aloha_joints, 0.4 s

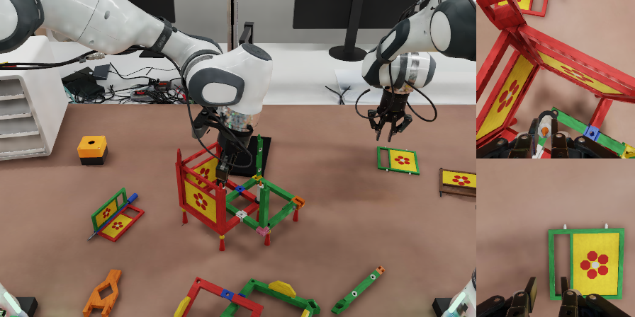R joints 25 31 -23 -111 19 139 5, 622 -486 87, 1 1 -100, -25 -97 -1, 28. L joints -29 29 -37 -104 26 115 -151, 316 29 156, 1 24 -97, 97 -25 -5, 14. Camera -502 0 817, 81 -1 -59, 0 -100 1
[-0.509, 0.505, -0.637, -1.816, 0.452, 1.999, -2.640, 0.17, 0.444, 0.533, -0.404, -1.935, 0.334, 2.424, 0.093, 0.33]

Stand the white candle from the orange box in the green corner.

[-0.577, 0.505, -0.564, -1.824, 0.466, 2.031, -2.666, 0.00, 0.444, 0.533, -0.404, -1.935, 0.334, 2.424, 0.093, 0.33]
